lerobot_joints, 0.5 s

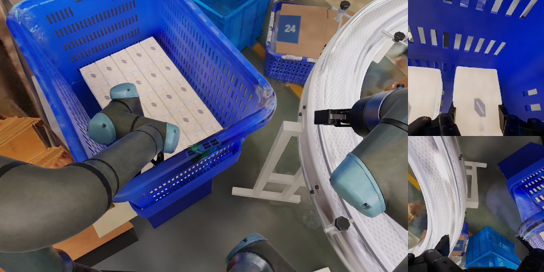R joints 45 -128 110 -95 -70 -41, 374 -280 420, 49 1 -87, -2 100 1, 88. L joints 76 -76 119 -107 -106 -50, 364 198 33, -49 -16 -85, -60 78 20, 55. Camera 13 4 987, 48 2 -88, 4 -100 0
{"right_j1.pos": 45.4, "right_j2.pos": -127.6, "right_j3.pos": 110.5, "right_j4.pos": -95.2, "right_j5.pos": -69.7, "right_j6.pos": -40.6, "right_grip.pos": 100, "left_j1.pos": 75.6, "left_j2.pos": -75.6, "left_j3.pos": 119.1, "left_j4.pos": -107.0, "left_j5.pos": -106.5, "left_j6.pos": -50.1, "left_grip.pos": 62}

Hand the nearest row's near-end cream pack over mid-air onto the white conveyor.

{"right_j1.pos": 45.4, "right_j2.pos": -127.6, "right_j3.pos": 110.5, "right_j4.pos": -95.2, "right_j5.pos": -69.7, "right_j6.pos": -40.6, "right_grip.pos": 100, "left_j1.pos": 75.3, "left_j2.pos": -79.1, "left_j3.pos": 117.6, "left_j4.pos": -102.1, "left_j5.pos": -106.7, "left_j6.pos": -50.4, "left_grip.pos": 41}
